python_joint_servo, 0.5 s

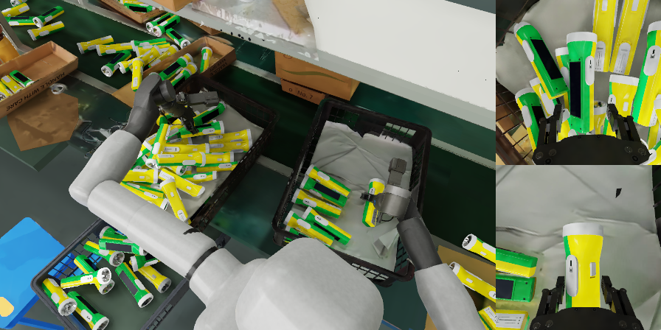R joints 68 12 -74 -72 114 47 -60, 569 20 77, 47 16 -86, 34 -94 1, 48. L joints 75 79 -76 -78 -17 26 -63, 359 661 145, 42 7 -90, -54 -79 -31, 57. Camera -77 17 1030, 41 36 -84, 67 -74 1
right.servo_j([1.195, 0.207, -1.287, -1.263, 1.981, 0.829, -1.041])
right.gripper.move(0.048)
left.servo_j([1.301, 1.380, -1.327, -1.359, -0.295, 0.457, -1.100])
left.gripper.move(0.057)

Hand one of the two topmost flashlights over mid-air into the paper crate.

right.servo_j([1.171, 0.203, -1.319, -1.236, 1.924, 0.797, -0.979])
right.gripper.move(0.022)
left.servo_j([1.329, 1.503, -1.245, -1.189, -0.425, 0.393, -1.087])
left.gripper.move(0.056)
